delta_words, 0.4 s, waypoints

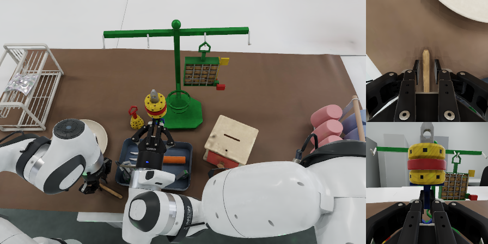R -82 624 397, 12 -17 98, 99 -1 -12, 12. L -291 837 256, -5 99 -10, 47 11 88, 26. Camera 856, 0 85 52, 100 0 0

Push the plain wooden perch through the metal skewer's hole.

R right 0 tipaway 0 close 12 L left 2 down 7 near 1 tipaway 0 open 1
